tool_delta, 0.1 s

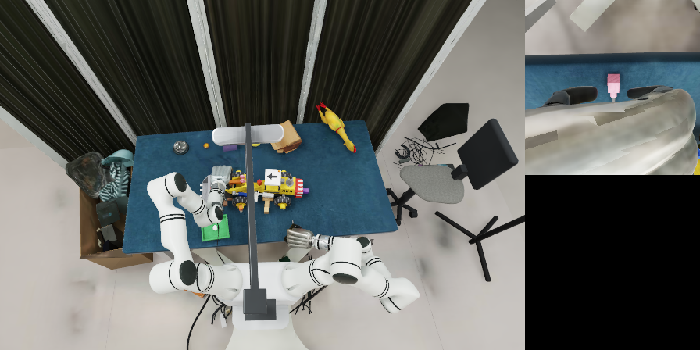R 139 1314 380, -2 92 39, -100 0 -6, 35, tips -7 88 126, -20 119 149, -18 82 83, -33 77 73, -53 77 67. L -142 1234 591, 35 93 8, -10 -4 99, 13, tips -6 97 130, 14 109 157, 19 77 104, 39 77 99, 54 76 80. Camera 1356, 0 89 45, 100 0 0

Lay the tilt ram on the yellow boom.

R500500500500500500499t500501499i500499500 L502493506503500499487t500500501i500500500r500500500
